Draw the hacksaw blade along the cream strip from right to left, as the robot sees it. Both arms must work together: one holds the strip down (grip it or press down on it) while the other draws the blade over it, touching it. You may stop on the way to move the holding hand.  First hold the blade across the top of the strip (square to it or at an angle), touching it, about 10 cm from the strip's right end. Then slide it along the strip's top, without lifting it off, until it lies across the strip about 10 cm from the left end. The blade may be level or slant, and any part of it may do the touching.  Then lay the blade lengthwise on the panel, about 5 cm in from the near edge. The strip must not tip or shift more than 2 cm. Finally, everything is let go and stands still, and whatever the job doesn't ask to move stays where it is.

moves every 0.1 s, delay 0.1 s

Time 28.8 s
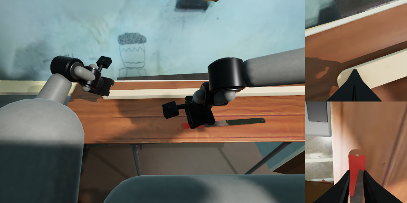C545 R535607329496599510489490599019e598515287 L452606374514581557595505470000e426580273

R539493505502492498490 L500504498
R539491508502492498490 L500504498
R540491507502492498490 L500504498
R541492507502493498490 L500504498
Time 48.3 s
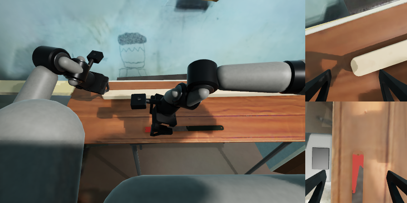C545 R498605330457590508498490599089e593534298 L446598370513582555595504470083e424577272

R504485500 L498487499501500500506
R505488499 L499489499
R505491500 L499491500
R504488500 L500490499
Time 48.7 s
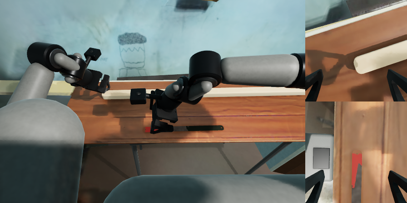C545 R498601329457590508497490599090e594532298 L445596370513582556596504471088e423577273

R504485499 L499487498
R503487500 L499488499e495492500
R504494500 L501492500e496493499
R504498500 L497494501
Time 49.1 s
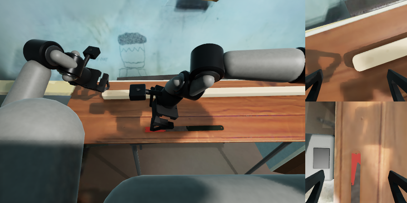C545 R498598329457590509498489599090e594530297 L445594369514582555595504470088e423575273

R504497499 L499496501
R504497499 L499496501
R504497500 L500496501
R504498500 L499496501
R504498500 L500496501
R504498500 L500496501
R504498500 L499496501
R504498500 L500496501
R503497500 L500496501
